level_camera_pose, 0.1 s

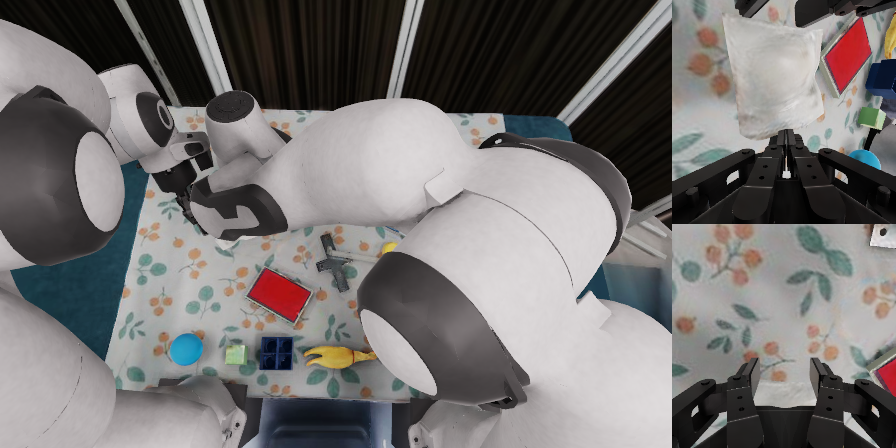R -159 782 337, -5 100 -6, 41 -3 -91, 45. L -265 776 296, 27 80 -53, 31 -60 -74, 1. Camera 851, 2 93 36, 100 -2 0
R460696334495600494541497409045 L434694324527580447531440426001

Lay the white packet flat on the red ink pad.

R464694326488599495536500407045 L440694318524582448528442423000
